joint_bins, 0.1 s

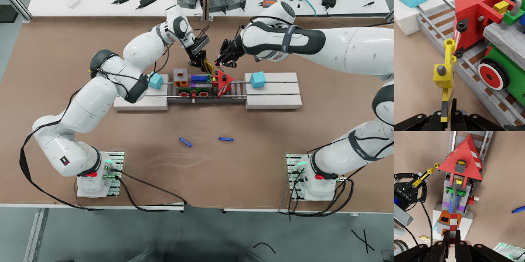R joints 33 -3 11 -129 44 145 87, 402 -57 311, 4 58 -81, -97 -19 -18, 11. L joints -48 63 28 -61 -62 101 117, 544 9 68, -40 -44 -80, -79 61 6, 5. Camera -248 14 1157, 36 2 -93, 1 -100 -2

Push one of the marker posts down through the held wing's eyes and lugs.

124 133 123 131 150 118 112 0 128 128 128 128 128 128 128 0
